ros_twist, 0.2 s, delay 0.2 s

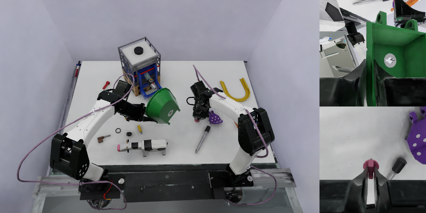R 310 -178 66, 27 -6 -96, -22 -97 0, 8. L 225 58 218, -4 -74 -68, 90 -32 30, 9. Camera -169 60 981, 52 -3 -86, -3 -100 2

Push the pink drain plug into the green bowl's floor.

right_twist: {linear: {x: 0.000, y: 0.000, z: 0.000}, angular: {x: 0.00, y: 0.00, z: 0.00}}
right_gripper: {position: 0.000}
left_twist: {linear: {x: -0.007, y: -0.017, z: 0.005}, angular: {x: 0.00, y: 0.05, z: 0.00}}
left_gripper: {position: 0.000}
